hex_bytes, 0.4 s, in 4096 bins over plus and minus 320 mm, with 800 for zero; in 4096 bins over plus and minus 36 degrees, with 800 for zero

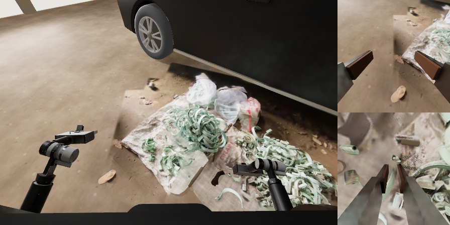R 478 1015 350, 9 98 16, 99 -7 -13, 15. L -469 704 482, -1 69 72, 100 0 2, 74. Base. Camera 1038, -1 74 67, 100 1 0

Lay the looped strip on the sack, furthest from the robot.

8048077E9800800800A7E800800800800800800000800800800
